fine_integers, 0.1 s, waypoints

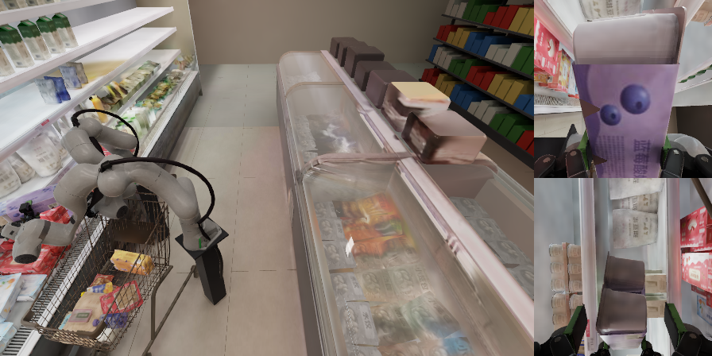R 390 -82 508, 41 -91 1, 0 -1 -100, 87. L 539 -112 513, -26 -97 0, 0 0 100, 66. Camera 408 1348 1426, -57 -54 -62, -69 72 0
39007,-8224,50823,-4297,19824,-19960,8670,53890,-11206,51291,15591,-2088,-2008,6620

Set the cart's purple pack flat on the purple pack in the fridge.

41197,-9447,50916,-4244,19846,-19931,8715,53854,-11184,51341,15603,-2101,-2001,5599
